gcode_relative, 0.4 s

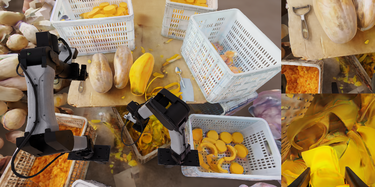R 179 -26 286, 2 6 -100, 89 -45 -1, 39. L 276 274 672, 44 -2 -90, -1 -100 1, 98. Camera -126 -32 1214, 51 1 -86, 5 -100 1

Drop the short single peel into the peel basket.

T1 G91 G1 X-0.1 Y0.4 Z-0.5 A-0.2 B-0.4 C0.1 S62.0
